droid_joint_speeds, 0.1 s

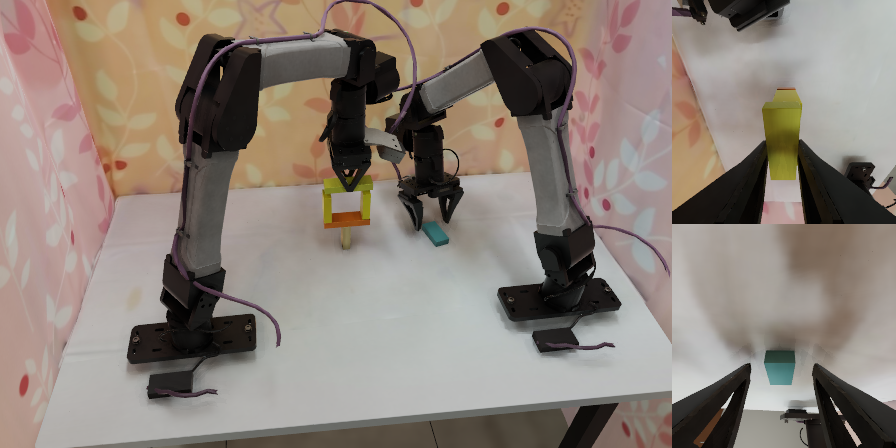R joints 30 117 75 -66 -5 15, 243 -153 25, -31 -7 -95, 24 -97 0, 62. L joints -52 109 98 -77 0 39, 225 25 157, 1 -2 -100, -100 1 -1, 28. Camera -571 159 731, 76 -11 -64, -14 -99 0

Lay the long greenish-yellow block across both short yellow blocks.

[-0.04, 0.02, 0.04, -0.05, -0.05, 0.02, 0.32, 0.00, 0.02, 0.03, 0.00, 0.00, 0.00, 0.88]
